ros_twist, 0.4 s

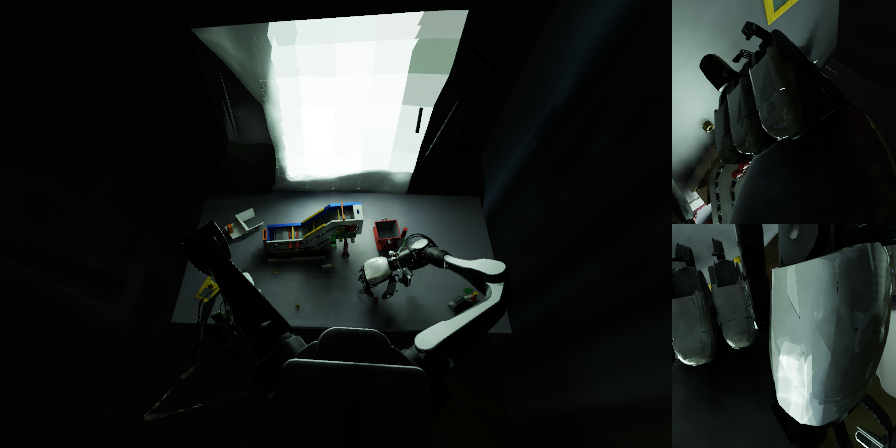R 273 -95 30, -67 -2 -74, -7 -99 9, 28, tips 30 98 74, 32 44 78, 27 73 8, 43 70 -3, 56 69 -17. L 199 364 56, 10 -15 -98, 81 59 -1, 38, tips 26 -101 81, 27 -36 83, 22 -72 16, 38 -71 6, 54 -70 -5. Camera -198 31 1221, 54 4 -84, 9 -100 2

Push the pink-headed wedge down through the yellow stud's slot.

right_twist: {linear: {x: -0.018, y: 0.002, z: -0.029}, angular: {x: 0.01, y: 0.01, z: 0.02}}
right_gripper: {position: 0.034}
right_thumb: {thumb_x: 0.000, thumb_y: 0.000, thumb_z: 0.000}
right_index: {index_x: 0.000, index_y: 0.000, index_z: 0.000}
right_middle: {middle_x: 0.000, middle_y: 0.000, middle_z: 0.000}
right_ring: {ring_x: 0.000, ring_y: 0.000, ring_z: 0.000}
right_little: {little_x: 0.000, little_y: 0.000, little_z: 0.000}
left_twist: {linear: {x: 0.000, y: 0.000, z: 0.000}, angular: {x: 0.00, y: 0.00, z: 0.00}}
left_gripper: {position: 0.037}
left_thumb: {thumb_x: 0.000, thumb_y: 0.000, thumb_z: 0.000}
left_index: {index_x: 0.000, index_y: 0.000, index_z: 0.000}
left_middle: {middle_x: 0.000, middle_y: 0.000, middle_z: 0.000}
left_ring: {ring_x: 0.000, ring_y: 0.000, ring_z: 0.000}
left_little: {little_x: 0.000, little_y: 0.000, little_z: 0.000}
